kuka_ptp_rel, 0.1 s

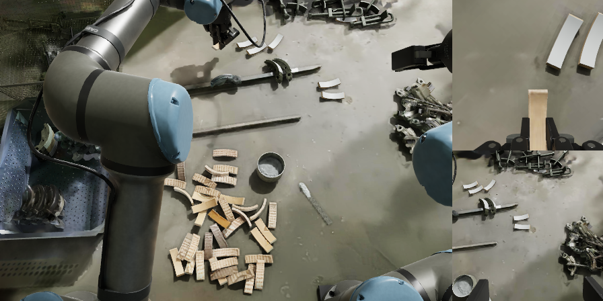R joints -73 -54 -111 -79 82 14, 372 -370 421, 48 -1 -88, 1 -100 2, 88. L joints -105 -141 -56 -74 91 28, 739 -32 61, 1 -1 -100, -69 -72 0, 18. Camera -17 -29 950, 42 -1 -91, -4 -100 -1

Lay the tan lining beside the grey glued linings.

L: PTP_REL {A1 -0.02, A2 0.02, A3 -0.28, A4 0.19, A5 0.00, A6 -0.03}
L: GRIP(0.0)
